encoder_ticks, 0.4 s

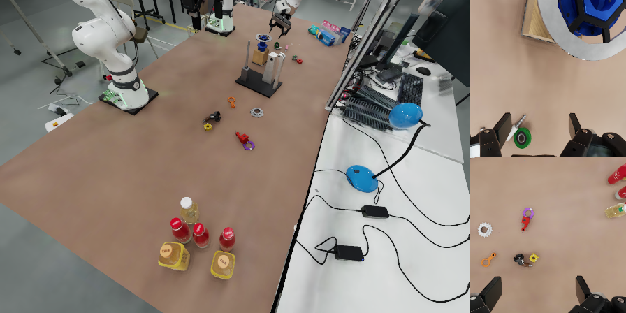R joints -2 -9 -3 -93 0 90 2, 517 -570 532, 7 -2 -100, -11 -99 1, 90. L joints -29 17 9 -116 -1 113 67, 471 373 146, -32 13 -94, -94 -11 31, 72. Camera 834 -1081 767, -20 53 -83, 89 44 6
2026,1947,2017,987,2043,3070,2072,90,1721,2245,2156,727,2035,3337,2814,72

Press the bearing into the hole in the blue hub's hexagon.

2026,1947,2017,987,2043,3070,2072,90,1740,2393,2205,862,2041,3238,2639,71
